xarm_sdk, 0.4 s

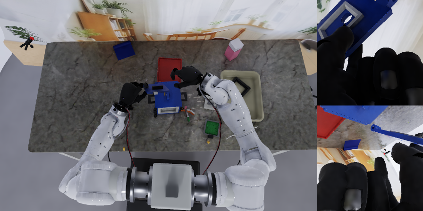R 477 -16 254, -25 81 -54, -95 -31 -1, 20, tips -7 -129 210, 0 -150 197, -25 -123 111, 3 -113 108, 6 -116 93. L 440 108 238, 20 -96 -17, 75 4 67, 6, tips 26 147 190, 31 155 179, -4 137 98, 19 125 96, 23 129 78. Camera -14 32 1277, 34 2 -94, 4 -100 0
right.set_servo_cartesian([477.4, -16.1, 253.6, -178.4, 57.5, -70.7])
right.set_gripper_position(173)
right.move_thumb(-7.5, -129.2, 209.6)
right.move_index(-0.1, -150.4, 197.2)
right.move_middle(-24.9, -123.0, 111.4)
right.move_ring(3.1, -113.3, 107.6)
right.move_little(5.7, -116.5, 93.0)
left.set_servo_cartesian([439.9, 107.8, 237.9, 104.3, 46.7, 22.3])
left.set_gripper_position(50)
left.move_thumb(26.3, 147.0, 190.4)
left.move_index(31.0, 155.2, 178.5)
left.move_middle(-4.0, 136.9, 98.0)
left.move_ring(19.2, 125.1, 96.4)
left.move_little(22.8, 128.9, 78.3)

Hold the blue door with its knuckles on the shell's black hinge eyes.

right.set_servo_cartesian([468.0, 18.0, 239.9, -156.6, 57.3, -52.9])
right.set_gripper_position(203)
left.set_servo_cartesian([429.7, 156.1, 239.0, 96.5, 56.3, 19.9])
left.set_gripper_position(0)
left.move_index(31.0, 155.2, 178.6)
left.move_middle(-4.2, 137.0, 97.9)
